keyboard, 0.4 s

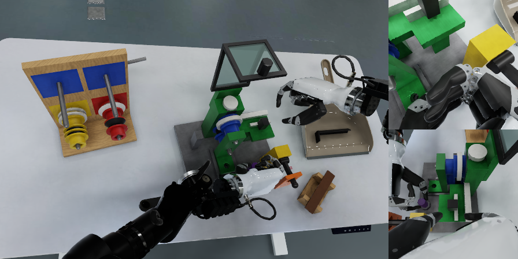R 323 582 323, -62 77 -17, -26 0 97, 33, tips -34 97 197, -38 155 216, -44 110 161, -64 116 153, -85 122 146. L 294 709 219, 19 80 56, 95 0 -32, 21, tips 40 109 193, 43 167 205, 46 120 151, 68 124 144, 89 128 137. Camera 762, 16 90 40, 98 -18 0

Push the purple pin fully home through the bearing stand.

R> z5 L> r6 x14
